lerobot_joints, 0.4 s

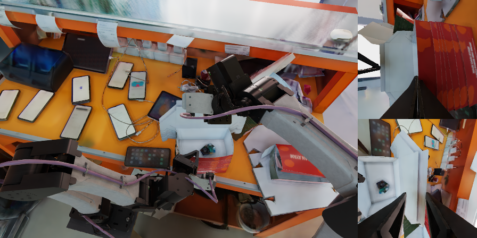R joints 50 106 107 -55 4 -59, 316 47 273, 44 40 -81, 82 19 54, 37. L joints -74 78 20 33 -54 65, 213 55 160, 92 -30 -25, -26 0 -97, 0. Camera -97 37 812, 54 12 -83, 22 -97 0
{"right_j1.pos": 50.1, "right_j2.pos": 105.8, "right_j3.pos": 107.3, "right_j4.pos": -55.4, "right_j5.pos": 4.4, "right_j6.pos": -59.2, "right_grip.pos": 41, "left_j1.pos": -74.2, "left_j2.pos": 78.0, "left_j3.pos": 20.4, "left_j4.pos": 32.8, "left_j5.pos": -53.8, "left_j6.pos": 65.0, "left_grip.pos": 0}

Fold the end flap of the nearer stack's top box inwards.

{"right_j1.pos": 49.5, "right_j2.pos": 109.1, "right_j3.pos": 111.4, "right_j4.pos": -54.4, "right_j5.pos": 3.4, "right_j6.pos": -59.2, "right_grip.pos": 39, "left_j1.pos": -74.2, "left_j2.pos": 78.0, "left_j3.pos": 20.4, "left_j4.pos": 32.8, "left_j5.pos": -53.8, "left_j6.pos": 65.0, "left_grip.pos": 0}
